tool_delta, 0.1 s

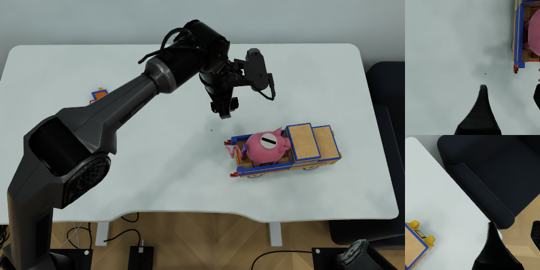R 491 579 194, 40 81 43, 76 -3 -64, 43. L 60 600 361, 28 94 17, 14 14 -98, 57. Camera 854, 1 92 40, 100 -1 0

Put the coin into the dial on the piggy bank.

R500500500500500500501 L466473491504498503499
